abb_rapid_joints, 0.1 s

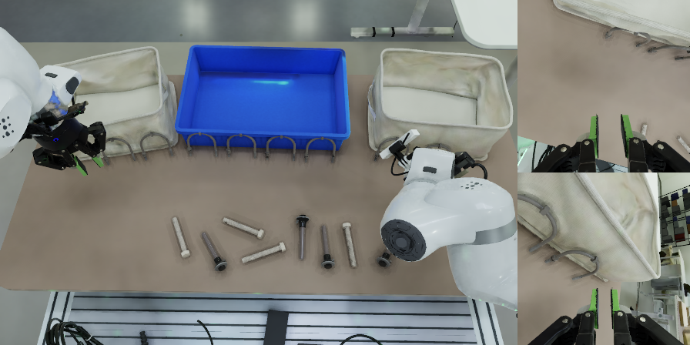R joints 16 -25 7 -162 -87 133 60, 448 -375 113, 71 -51 -48, 17 -55 82, 16. L joints -24 -28 19 -143 5 120 -38, 413 365 155, 6 -6 -100, 46 -88 8, 28. Camera -1 0 853, 49 3 -87, 2 -100 -2
T_ROB_R: MoveAbsJ [16.3,-24.7,6.8,-162.2,-87.4,132.5,60.4], vmax, fine, tool0;
T_ROB_R: g_MoveTo 16.3;
T_ROB_L: MoveAbsJ [-24.1,-27.7,18.6,-143.4,5.1,119.8,-37.5], vmax, fine, tool0;
T_ROB_L: g_MoveTo 28.5;

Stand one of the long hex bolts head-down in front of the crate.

T_ROB_R: MoveAbsJ [19.7,-32.8,5.5,-162.8,-69.8,130.9,42.8], vmax, fine, tool0;
T_ROB_R: g_MoveTo 17.0;
T_ROB_L: MoveAbsJ [-26.3,-25.3,18.8,-143.1,1.1,117.9,-36.9], vmax, fine, tool0;
T_ROB_L: g_MoveTo 28.2;
